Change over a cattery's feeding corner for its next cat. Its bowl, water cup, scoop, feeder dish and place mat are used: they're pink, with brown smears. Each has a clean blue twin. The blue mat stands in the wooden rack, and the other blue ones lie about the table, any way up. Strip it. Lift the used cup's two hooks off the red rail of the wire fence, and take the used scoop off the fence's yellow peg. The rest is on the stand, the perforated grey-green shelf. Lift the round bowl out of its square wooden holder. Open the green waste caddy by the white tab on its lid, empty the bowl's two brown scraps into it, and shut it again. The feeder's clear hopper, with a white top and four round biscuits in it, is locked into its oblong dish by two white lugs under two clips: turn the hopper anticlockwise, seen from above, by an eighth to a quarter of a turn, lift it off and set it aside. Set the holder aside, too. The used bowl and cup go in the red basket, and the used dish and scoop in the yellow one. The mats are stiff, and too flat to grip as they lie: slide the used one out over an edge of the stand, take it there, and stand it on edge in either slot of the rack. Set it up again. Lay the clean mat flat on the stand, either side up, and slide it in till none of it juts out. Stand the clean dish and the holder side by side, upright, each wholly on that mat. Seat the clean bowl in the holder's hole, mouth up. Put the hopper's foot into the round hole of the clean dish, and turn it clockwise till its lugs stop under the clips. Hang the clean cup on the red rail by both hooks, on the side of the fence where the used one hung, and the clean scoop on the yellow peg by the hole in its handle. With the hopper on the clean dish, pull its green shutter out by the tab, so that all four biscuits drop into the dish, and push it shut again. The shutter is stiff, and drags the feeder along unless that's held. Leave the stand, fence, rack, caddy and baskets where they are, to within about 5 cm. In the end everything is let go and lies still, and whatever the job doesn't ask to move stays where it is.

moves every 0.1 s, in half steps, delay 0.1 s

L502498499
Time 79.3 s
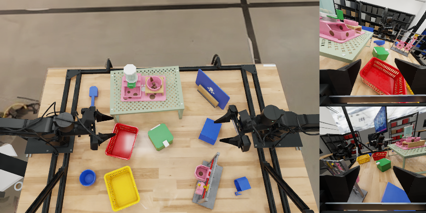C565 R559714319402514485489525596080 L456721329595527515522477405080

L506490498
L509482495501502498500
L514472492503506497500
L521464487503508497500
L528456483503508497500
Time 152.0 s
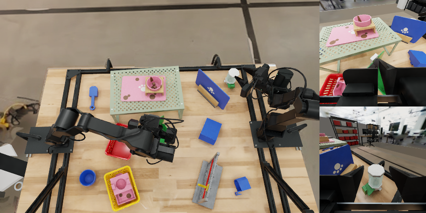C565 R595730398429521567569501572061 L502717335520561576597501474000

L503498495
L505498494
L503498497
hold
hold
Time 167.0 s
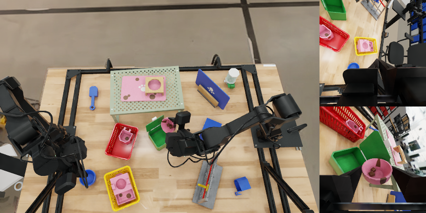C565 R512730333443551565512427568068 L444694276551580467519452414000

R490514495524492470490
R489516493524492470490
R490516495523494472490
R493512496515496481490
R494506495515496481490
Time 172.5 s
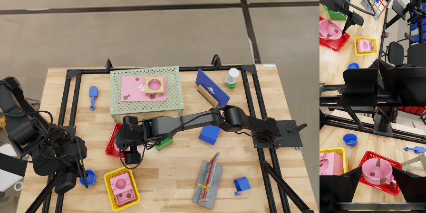C565 R462731313434575501493492599068 L444694276551580467519452414000

R482498503487502506490
hold
hold
hold
hold
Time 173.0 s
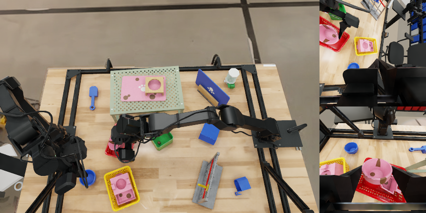C565 R458731313431572495495502600068 L444694276551580467519452414000

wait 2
R500504500
R500508500
R498510501
R498512501
R501510502
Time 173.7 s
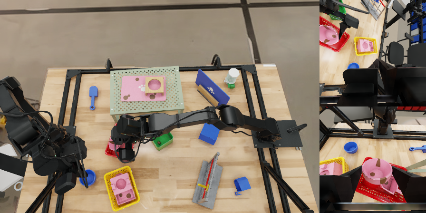C565 R458732314430572495495502600068 L444694276551580467519452414000

R500510500
R499510498
R498508499
R499514498
R501514502
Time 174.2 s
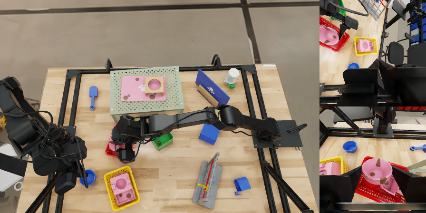C565 R458734314430572495495502600068 L444694276551580467519452414000

R499512498
R499510498
R500512500
R498512501
R498508501
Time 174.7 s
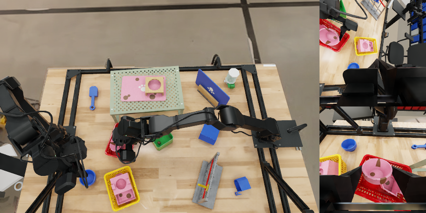C565 R458737314430572495495502600068 L444694276551580467519452414000

R500508500
R499510498
R501512502
R500512500
R500514500
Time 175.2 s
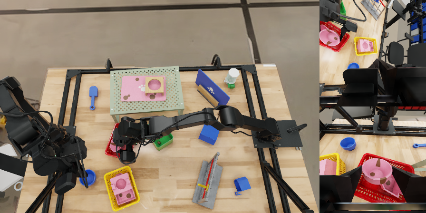C565 R458739314431572495495502600068 L444694276551580467519452414000

R498510501
R498512501
R500514500
R500508500
R502510499
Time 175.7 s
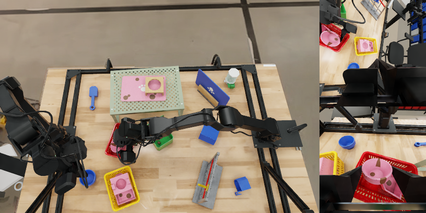C565 R458741314430572495495502600068 L444694276551580467519452414000

R500510500
R498512501
R498510499
R498510501
R499510498
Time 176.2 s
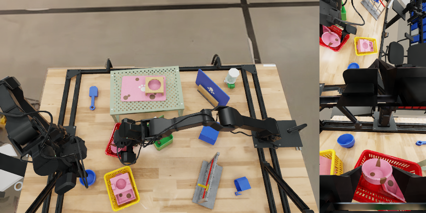C565 R458744314430572495495502600068 L444694276551580467519452414000

R500506500
R501504502
hold
hold
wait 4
R499498498500500500514
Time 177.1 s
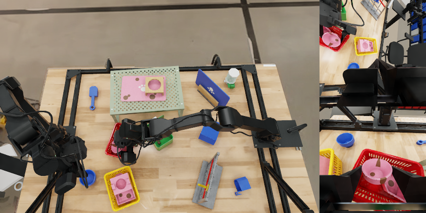C565 R458744314430572495495502600068 L444694276551580467519452414000

R499500498500500500513
R500500500500500500511
hold
hold
hold
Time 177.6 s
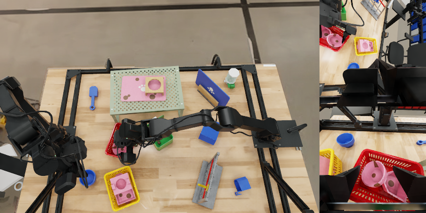C565 R458744314430572495495502600079 L444694276551580467519452414000

hold
R513488502
R526480505
R537456506
R542436508499500498500
R542414521500502494500
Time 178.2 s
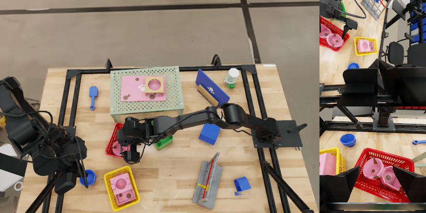C565 R463738315431572496495502600079 L444694276551580467519452414000

R541406525502500491500
R546402534502500491500
R554408540502502491500
R556430542501502489489
R554446540501502489489
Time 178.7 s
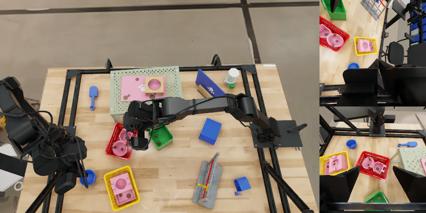C565 R474716322436577497497501600077 L444694276551580467519452414000

R540470530500500492479
R528482523500500494485
R519490515501500496491
R519494515501500496488
R523494516501500496489
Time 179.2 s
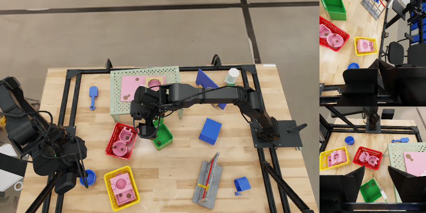C565 R482709329441581497497501600053 L444694276551580467519452414000

R517496514499500496493
R517498514499500496491
R520500517501500496492
R516500512501500496495
R516502512501500496493
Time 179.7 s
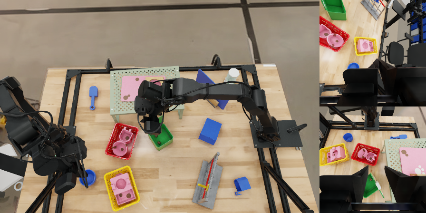C565 R487709333444583497497501600038 L444694276551580467519452414000

R519502515499502498493
R518506511499500496495
R517506514501500496492
R514504513501500498493
R515508510
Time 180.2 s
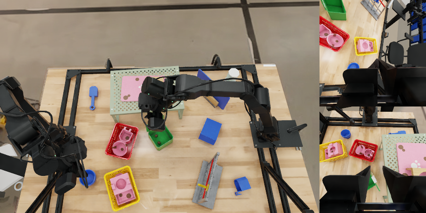C565 R491709336447585498498501600027 L444694276551580467519452414000

R509504508
R509504508499500498493
R511506507499500496493
R511506507
R508506506
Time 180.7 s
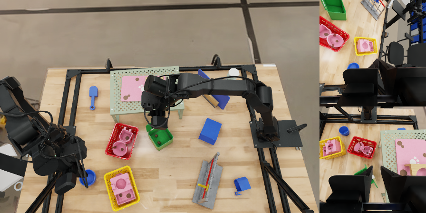C565 R494711338449586498498502600018 L444694276551580467519452414000

R508504506
R507506504501500498494
R506504505501500498494
R506504507
R506506505
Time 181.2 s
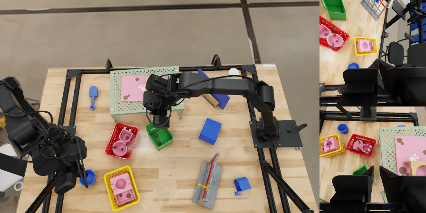C565 R495712339450586498498501600013 L444694276551580467519452414000

R506508505
R506506505499500498500
R506504505
R506504505499500498487
R506506505502500499487
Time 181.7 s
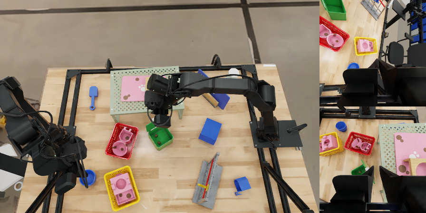C565 R497714341451587498498502600009 L444694276551580467519452414000

R506506505
R506506505499500498500
R503502503
hold
hold
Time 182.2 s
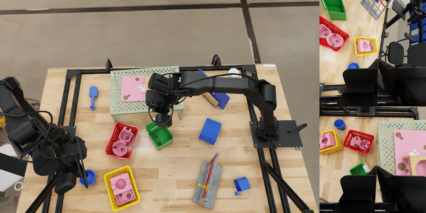C565 R498715342452587498498501600000 L444694276551580467519452414000

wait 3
R496508501
R490514501
R487524500
R487526498
R489520499
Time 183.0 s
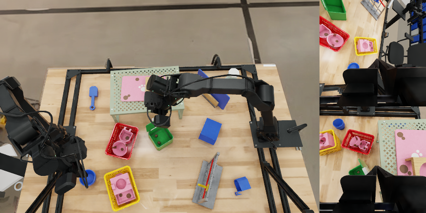C565 R496718342451587498498501600000 L444694276551580467519452414000

R496518493
R499514488
R507510481
R514500477
R513498481
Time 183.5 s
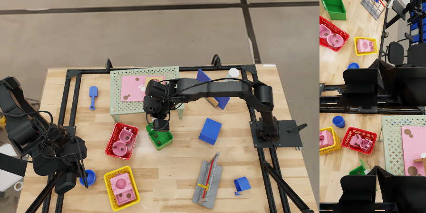C565 R495722339452587497497502600000 L444694276551580467519452414000

R513498481
R515500479
R513502481
R513502480
R514504477
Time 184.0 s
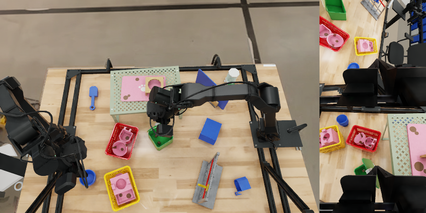C565 R499721334452587497497501600000 L444694276551580467519452414000

R511504482
R512506484
R515508481
R513508481
R511508482
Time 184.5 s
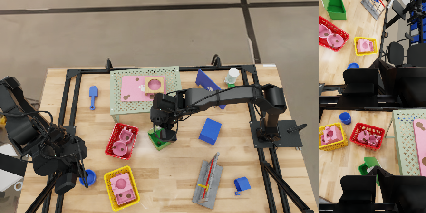C565 R502722329451587498497501600000 L444694276551580467519452414000

R513512481
R512510484
R511514482
R511514482
R511512486
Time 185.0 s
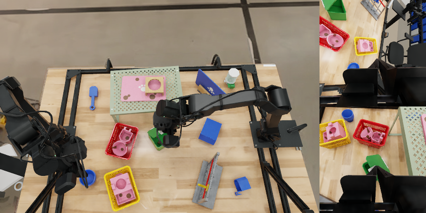C565 R505725324451587498497501600000 L444694276551580467519452414000

R510514485
R511518482
R511518486
R509518487
R509518487
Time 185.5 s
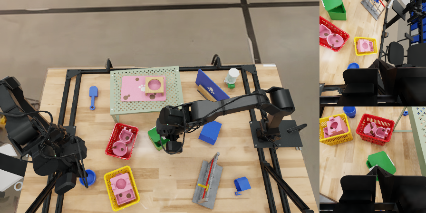C565 R508729320451587498497501600000 L444694276551580467519452414000

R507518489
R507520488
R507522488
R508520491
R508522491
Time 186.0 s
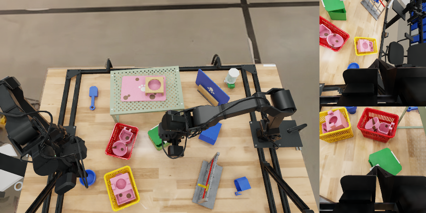C565 R509734317451587498497501600000 L444694276551580467519452414000

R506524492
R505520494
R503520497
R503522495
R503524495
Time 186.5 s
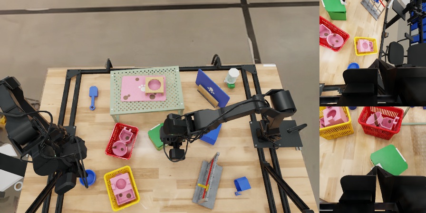C565 R511738316451587498497501600000 L444694276551580467519452414000

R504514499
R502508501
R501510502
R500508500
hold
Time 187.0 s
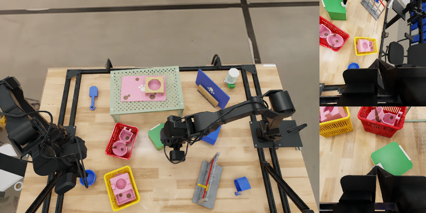C565 R511741315451587498497501600000 L444694276551580467519452414000

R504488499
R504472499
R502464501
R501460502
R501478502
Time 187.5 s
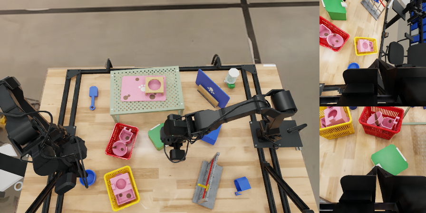C565 R511737315451587498497501600000 L444694276551580467519452414000

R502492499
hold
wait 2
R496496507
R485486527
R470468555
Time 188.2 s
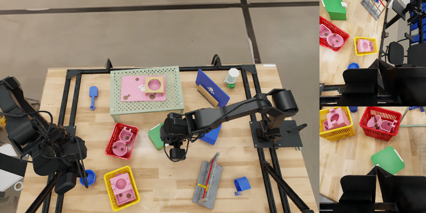C565 R511734315451587498497501600000 L444694276551580467519452414000

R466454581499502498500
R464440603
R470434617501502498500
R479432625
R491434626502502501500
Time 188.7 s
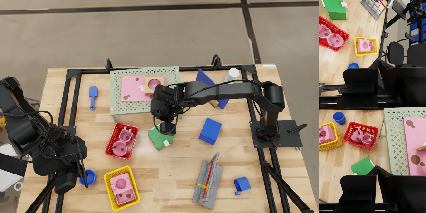C565 R502721340452588499500501600000 L444694276551580467519452414000

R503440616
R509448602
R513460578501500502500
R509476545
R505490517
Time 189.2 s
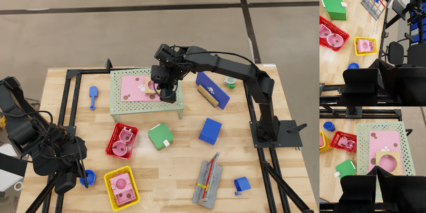C565 R503708364451587500501501600000 L444694276551580467519452414000

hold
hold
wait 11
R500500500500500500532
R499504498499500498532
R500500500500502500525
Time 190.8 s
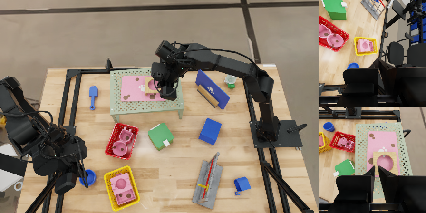C565 R503707366451587500501501600017 L444694276551580467519452414000

R500498500500500500507
hold
hold
hold
hold
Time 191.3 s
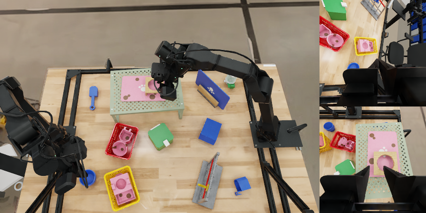C565 R503707366451587500501501600032 L444694276551580467519452414000

R498512501
R494522500
R492528500
R489528499
R491524498
R487522500
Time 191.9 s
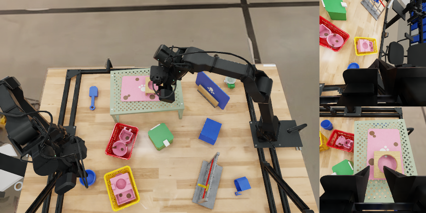C565 R501713366451587499501501600032 L444694276551580467519452414000

R485522500
R485522500
R487522500
R488522501
R492512500
